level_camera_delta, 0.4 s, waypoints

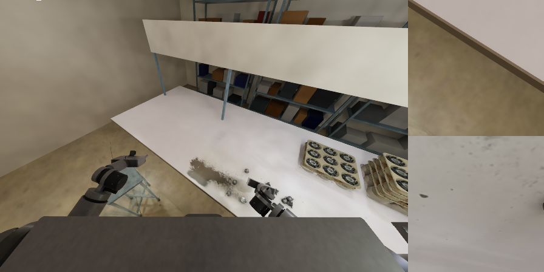R 378 814 315, 26 84 48, -90 2 44, 56. L -421 646 428, 1 66 75, 100 -1 -1, 78. Base. Camera 890, 0 72 69, 100 -1 0

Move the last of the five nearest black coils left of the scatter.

R556513354506554497501 L500500500500500500499 B500500500
